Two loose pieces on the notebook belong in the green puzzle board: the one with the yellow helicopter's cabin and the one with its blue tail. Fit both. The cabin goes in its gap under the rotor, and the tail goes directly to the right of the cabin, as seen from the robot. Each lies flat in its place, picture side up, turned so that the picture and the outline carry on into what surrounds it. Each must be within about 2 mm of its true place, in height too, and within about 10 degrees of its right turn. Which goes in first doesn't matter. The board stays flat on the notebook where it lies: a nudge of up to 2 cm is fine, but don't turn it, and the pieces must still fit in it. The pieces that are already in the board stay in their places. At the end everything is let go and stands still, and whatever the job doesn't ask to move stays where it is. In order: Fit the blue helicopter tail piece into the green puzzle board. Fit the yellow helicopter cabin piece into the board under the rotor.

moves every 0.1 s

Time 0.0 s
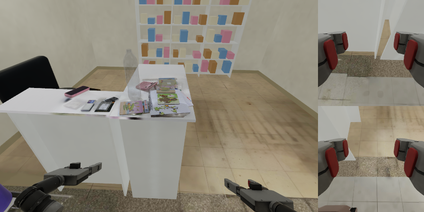C533 R608694364501568573600503496106e610630228 L403693386500567574600502498106e397628249 E500534

R499500501e500500502
R491500504499501503500e499500507
R485500509498502506500e499500515
R478497515497502508500e499500522
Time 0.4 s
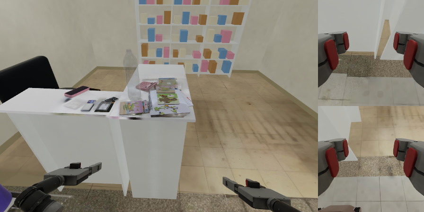C533 R606694366499570572599508494105e610630232 L403693386500567574600502498104e397628249 E500534

R473496517496502510500e500499529
R469493520495502512500e500497534
R465490521494502512500e500494539
R461486521493502513500e501491544
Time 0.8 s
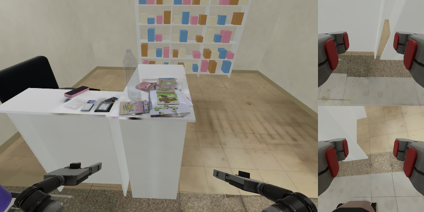C533 R593692374489575566596525488106e611627247 L403693386500567574600502498104e397628249 E500534

R459482519492502513500e501486547
R459476517490502512500e501481550
R460471513489501510500e501475553
R463466509489501509500e502470552
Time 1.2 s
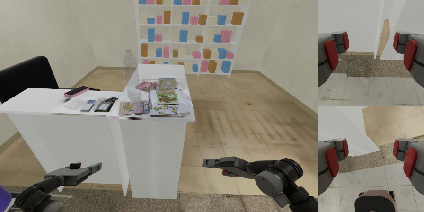C533 R576683378478581554590538479106e609619266 L401693387501567574600502497104e394628250 E500534

R467462503488501507500e502464550
R474457497487502505500e501458549
R480452491486502503500e501452545
R488449485486502501500e501448540
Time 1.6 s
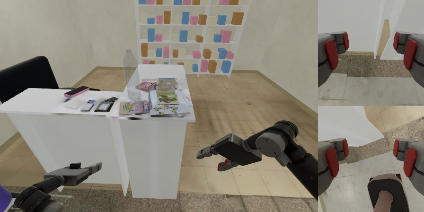C533 R567666375473589537586539466106e611601285 L401693387501568574600502497104e394628250 E500534

R496446481487503499500e501446534
R503444476488503497500e502444528
R509443472489503496500e502442522
R515442469489505495500e502442516
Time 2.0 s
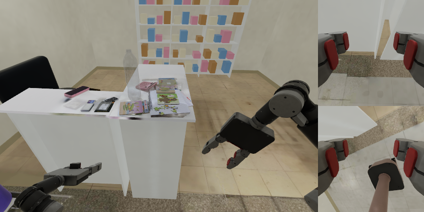C533 R570643363478596520584529454106e613578296 L401693387501568574600502497104e394628250 E500534

R519443467490505493500e500442511
R521444466491505493500e500445506
R522446465493505493500e501448501
R523449466494505493500e501453497
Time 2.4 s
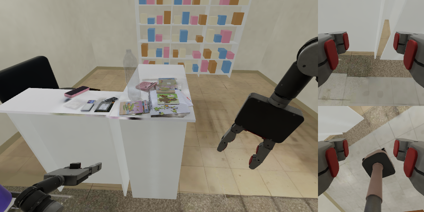C533 R581620348488599508582514445106e616556300 L403693386500568574600502498104e397628249 E500534

R522454468495505493500e499457495
R519459470496505494500e499462493
R517465474496504495500e499468493
R514472479497503495500e498475493
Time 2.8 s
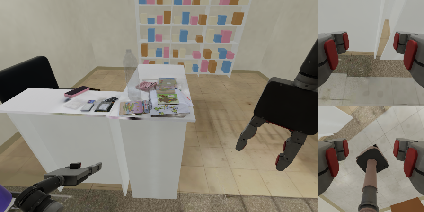C533 R589606337496600502579505439106e617542298 L403693386500568574600502498104e397628249 E500534

R509480485499502496500e498483495
R505489491e499491497
R501496497e499496499
hold
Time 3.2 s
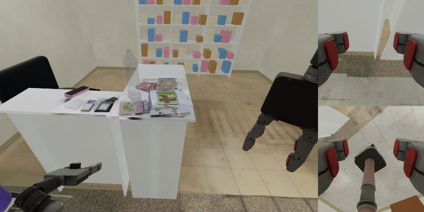C533 R591600333499600501578501437106e617538297 L403693386500568574600502498104e397628249 E500534

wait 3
B505498505
B509496510
B514494514
B517492516
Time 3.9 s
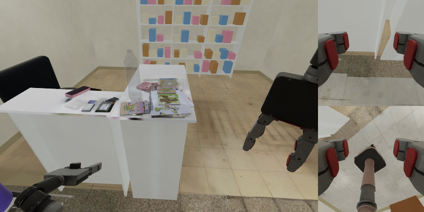C533 R592600333499600501578501437106e617537296 L403693386500568574600502498104e397628249 E500534

B517492517
B517492518
B517492518
B517491518
